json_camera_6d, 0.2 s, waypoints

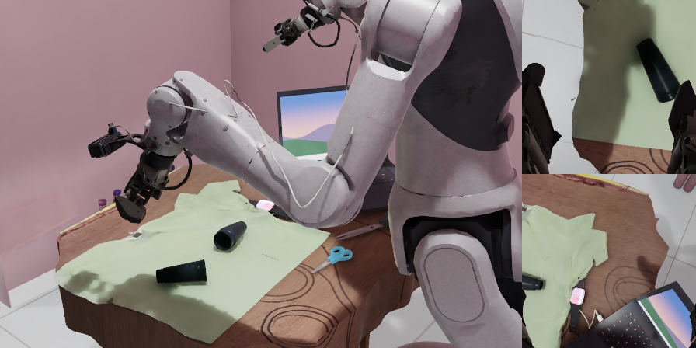R 21 -315 1650, -79 43 43, 27 -39 88, 121. L -230 61 1306, -36 76 53, 40 -39 83, 81. Camera 817, 0 -91 -42
{"right": {"position": [0.021, -0.315, 1.650], "rotation": [-0.552, -0.812, -0.190, 0.270, -0.390, 0.880], "gripper": 0.121}, "left": {"position": [-0.230, 0.061, 1.306], "rotation": [-0.845, -0.510, 0.160, 0.395, -0.394, 0.830], "gripper": 0.081}}

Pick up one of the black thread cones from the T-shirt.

{"right": {"position": [0.021, -0.315, 1.650], "rotation": [-0.552, -0.812, -0.190, 0.270, -0.390, 0.880], "gripper": 0.121}, "left": {"position": [-0.213, 0.096, 1.346], "rotation": [-0.916, -0.396, 0.065, 0.238, -0.405, 0.883], "gripper": 0.078}}
